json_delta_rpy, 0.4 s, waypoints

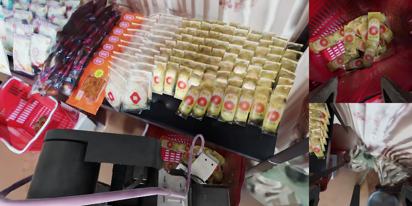R 270 -350 774, 45 1 -89, 1 -100 -1, 90. L 141 21 366, 41 -5 -91, -37 -92 -12, 49. Camera 62 17 1022, 39 27 -88, 30 -94 -15

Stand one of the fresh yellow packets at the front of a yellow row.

{"right": {"position": {"x": -0.1, "y": 0.1, "z": 0.1}}, "left": {"position": {"x": 26.7, "y": -18.5, "z": -136.9}, "rotation": {"roll": -5.3, "pitch": 14.4, "yaw": -17.1}, "grip": 0.55}}
